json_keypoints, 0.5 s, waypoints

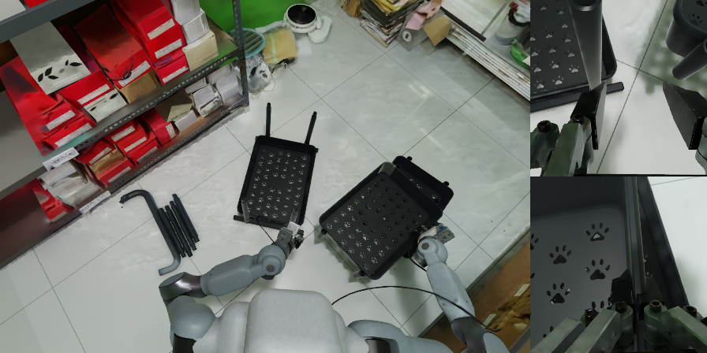R 445 -640 235, 50 -34 -80, -72 -67 -16, 2. L 380 -72 315, 53 -35 -77, -41 -90 12, 46. Camera 78 51 1573, 39 2 -92, 6 -100 1
{"right": {"points": [385.4, -599.1, 330.9, 453.3, -632.9, 237.3, 437.1, -648.0, 233.7]}, "left": {"points": [315.8, -30.0, 407.5, 366.4, -101.9, 319.3, 393.6, -41.8, 311.0]}}

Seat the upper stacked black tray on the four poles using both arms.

{"right": {"points": [394.9, -579.3, 353.0, 469.3, -598.5, 260.3, 458.2, -614.7, 256.9]}, "left": {"points": [321.7, -89.1, 423.6, 363.3, -163.9, 333.1, 393.7, -105.9, 323.4]}}
